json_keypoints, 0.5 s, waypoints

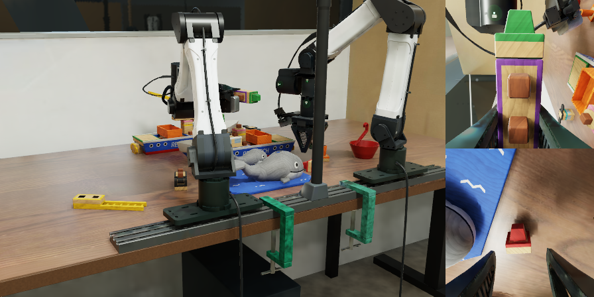R 213 -156 69, 1 1 -100, 42 -91 0, 48. L 357 -2 207, 6 -100 2, 1 -2 -100, 31. Camera -784 651 379, 86 -46 -24, -47 -88 0
{"right": {"points": [211.7, -156.6, 188.6, 199.2, -125.2, 68.6, 227.6, -186.7, 68.7]}, "left": {"points": [350.6, 117.7, 204.6, 357.7, -2.5, 180.8, 357.1, -1.7, 232.2]}}

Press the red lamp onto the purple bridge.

{"right": {"points": [208.8, -156.2, 184.1, 194.9, -125.1, 64.1, 223.7, -186.5, 64.0]}, "left": {"points": [350.7, 117.7, 204.7, 357.8, -2.4, 186.9, 357.3, -1.8, 226.3]}}
